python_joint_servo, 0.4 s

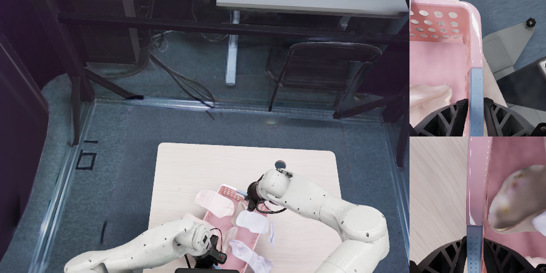R joints -5 -45 -32 -87 -119 -29 -20, 446 -151 122, 18 29 -94, -91 40 -5, 13. L joints 66 -59 -24 -113 28 43 -76, 182 -35 122, -23 -34 -91, -91 40 8, 14. Camera -8 16 1398, 48 0 -88, 4 -100 2
right.servo_j([-0.091, -0.786, -0.564, -1.514, -2.075, -0.514, -0.341])
right.gripper.move(0.013)
left.servo_j([1.153, -1.027, -0.414, -1.972, 0.493, 0.751, -1.335])
left.gripper.move(0.014)

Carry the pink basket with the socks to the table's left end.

right.servo_j([-0.117, -0.751, -0.533, -1.567, -1.997, -0.566, -0.234])
right.gripper.move(0.000)
left.servo_j([1.070, -0.956, -0.367, -1.960, 0.396, 0.646, -1.326])
left.gripper.move(0.000)
